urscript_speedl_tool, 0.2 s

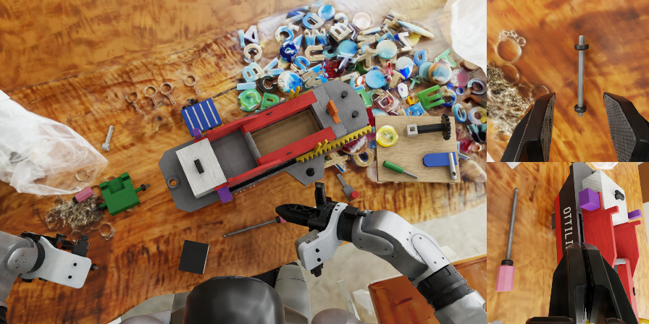R 66 724 83, -83 49 26, -22 -72 66, 0. L -315 791 0, 13 99 -4, -30 0 -96, 36. Camera 846, 0 97 23, 100 0 0

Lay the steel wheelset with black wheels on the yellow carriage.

speedl(in_tool([0.000, 0.000, 0.000, 0.00, 0.00, 0.00]), a=5) # right
rq_move(255) # right
speedl(in_tool([-0.001, 0.001, 0.009, 0.00, 0.00, 0.00]), a=5) # left
rq_move(143) # left
